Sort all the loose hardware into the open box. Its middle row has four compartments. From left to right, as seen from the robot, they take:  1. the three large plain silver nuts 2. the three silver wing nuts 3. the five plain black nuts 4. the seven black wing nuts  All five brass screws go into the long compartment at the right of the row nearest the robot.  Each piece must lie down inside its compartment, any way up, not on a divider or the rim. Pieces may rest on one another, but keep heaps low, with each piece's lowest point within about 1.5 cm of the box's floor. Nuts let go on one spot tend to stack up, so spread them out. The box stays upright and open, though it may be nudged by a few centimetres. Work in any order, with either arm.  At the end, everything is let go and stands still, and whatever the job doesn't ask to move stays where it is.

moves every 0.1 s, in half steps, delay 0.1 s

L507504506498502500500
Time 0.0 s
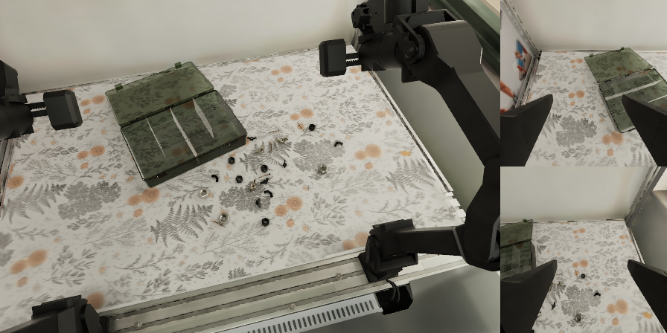C558 R553606387485564575598501518087 L404608353484567573598500521087

L530514521492510498500
L559530541486520497500
L588546556478528495500
L619562563472534496500
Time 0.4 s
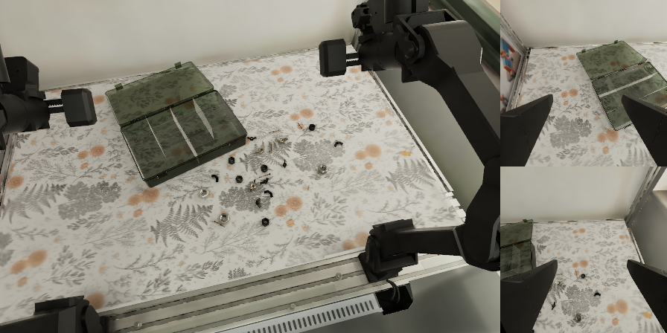C558 R553606387485564575598501518086 L411613358491572569599500512086

L649576559467540499500
L672590547465544503500
L684602530464546505500
L691608507466546507500
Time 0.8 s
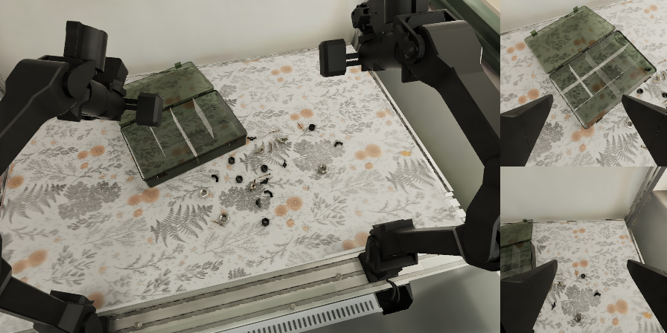C558 R553606387485564575598501518086 L442629368508586550599500483086

L690612484467544511500
L677610465469542512500
L654602449473538513500
L624588447479530512500
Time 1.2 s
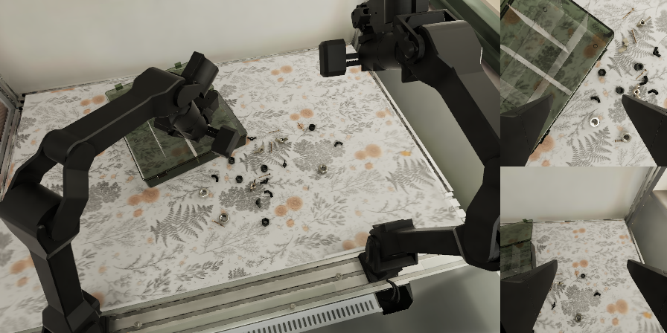C558 R553606387485564575598501518086 L478652364513596525589500454086

L590568452485522511500
L556538469490514506500
L521514488495506503500
L504500499
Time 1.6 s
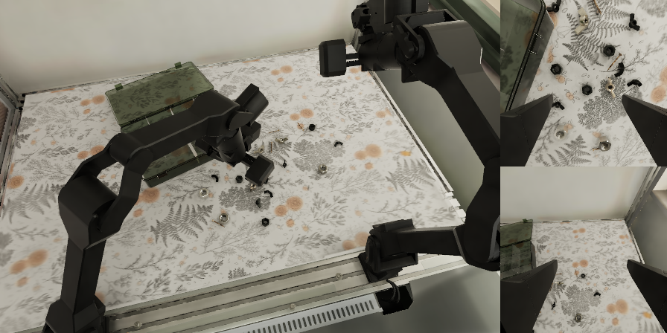C558 R553606387485564575598501518086 L494664356509599514582501442086

hold
hold
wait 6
L500512500500498500460
L500522500500494500460
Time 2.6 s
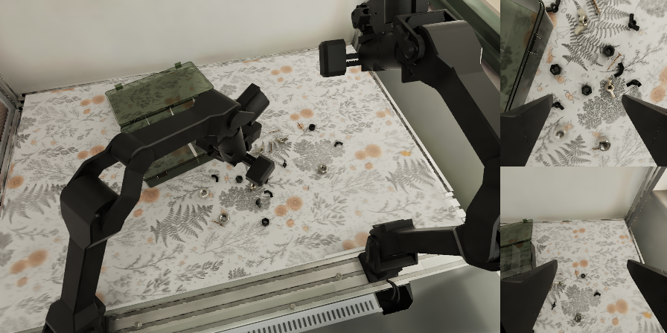C558 R553606387485564575598501518086 L494664356509599514582501442079

L500530498500494500460
L500530498500494500475
L498530498
L500528500500496500500
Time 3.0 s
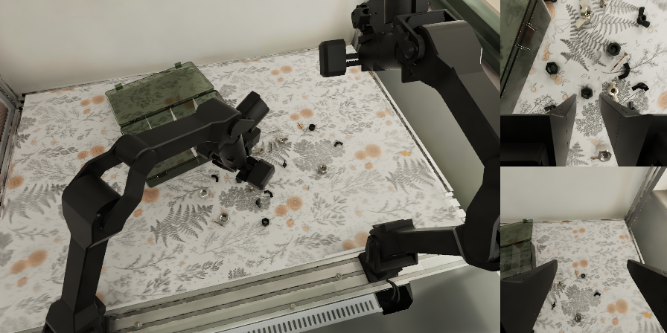C558 R553606387485564575598501518086 L494669356509599514584501445026

L500528500
L500528502
L500520502
L500514502
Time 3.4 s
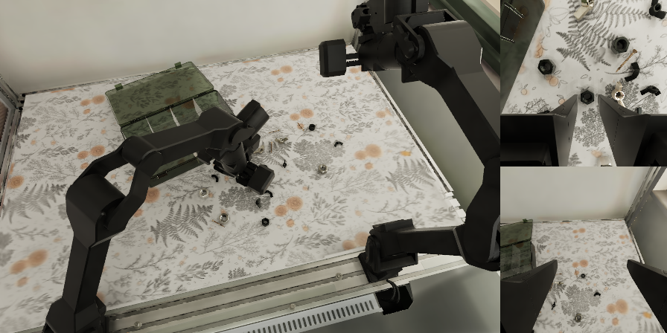C558 R553606387485564575598501518086 L494675355508599514584501446024

L500508500
L500506500
L500504498500500500475
L500502498500500500475
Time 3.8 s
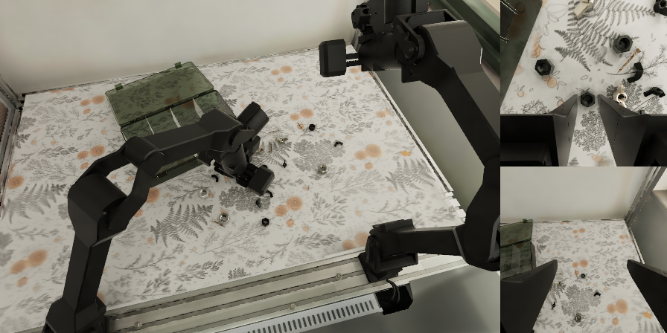C558 R553606387485564575598501518086 L494676355508599514584501446020

L500502500500500500486
L500502500500500500487
L498500500500500500487
hold
L500478498
L500456498
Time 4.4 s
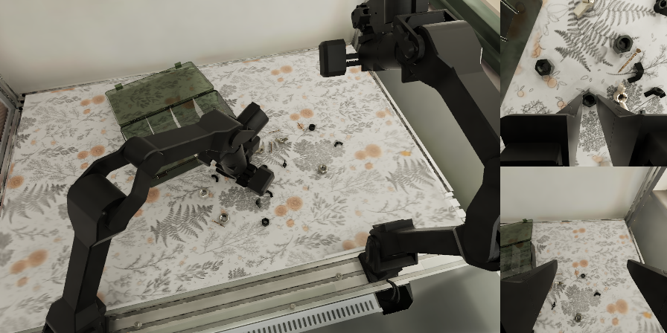C558 R553606387485564575598501518086 L494676356508599514584501446014

L477438530503490497490
L457434558505482495490
L445432576508478493490
L447434574508478493490
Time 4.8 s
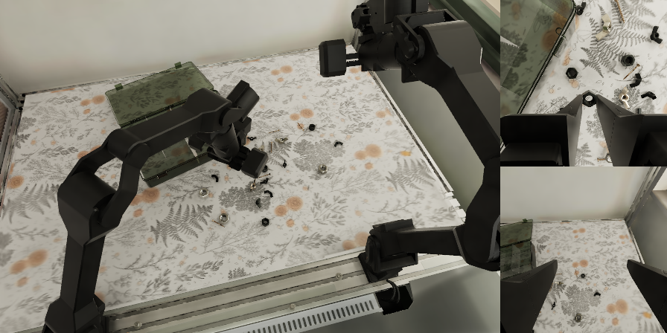C558 R553606387485564575598501518086 L489664363509598517588500453014

L468462542505488497490
L488486516
hold
hold
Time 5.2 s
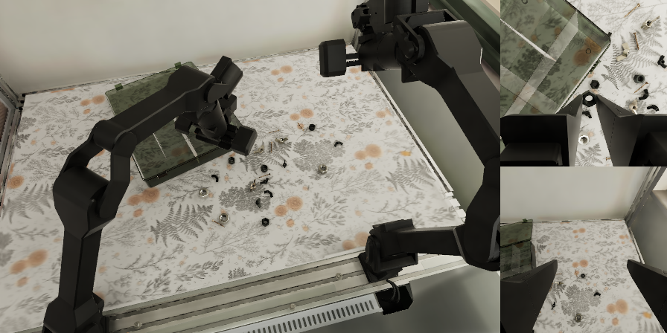C558 R553606387485564575598501518086 L483658370509598520592500460014

hold
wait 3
L492498517502494498490
L472500555505484495490
L440502599508472491490
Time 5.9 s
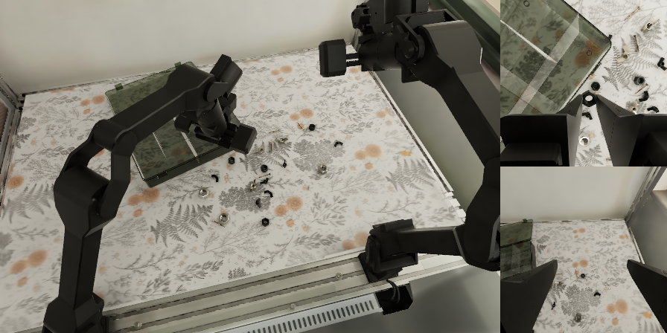C558 R553606387485564575598501518086 L482658373510597521592499462014

L415504621510464490490
L413504608510468492490
L438504570505478495490
L477502530503492497490
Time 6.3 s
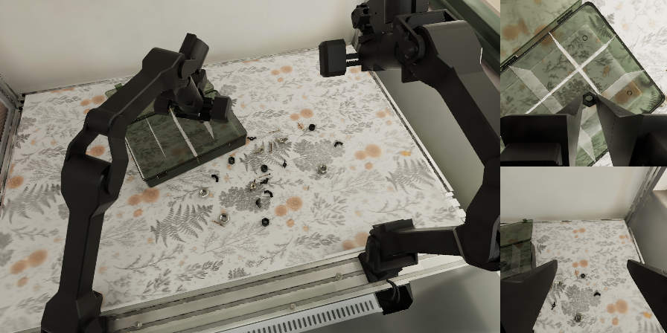C558 R553606387485564575598501518086 L467659394509595530598496483014

L499502506
hold
hold
hold
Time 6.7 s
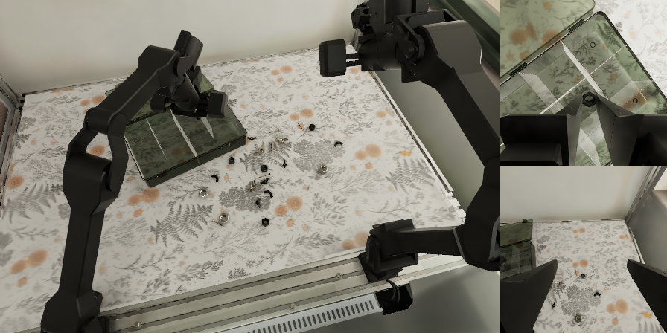C558 R553606387485564575598501518086 L465659396510595531599495484014

hold
L500512500
L500520502
L498530502
L500528500
L498532500
